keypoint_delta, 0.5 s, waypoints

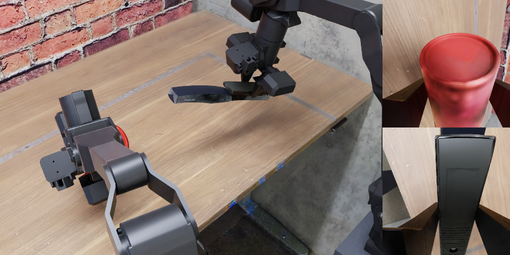R 134 551 784, -18 98 8, -46 -16 88, 33. L -221 613 627, -33 70 64, -36 -72 59, 55. Camera 724, 0 65 76, 100 0 0

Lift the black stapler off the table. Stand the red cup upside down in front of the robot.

R485486468470493523506504467 L535500495537511499467450541
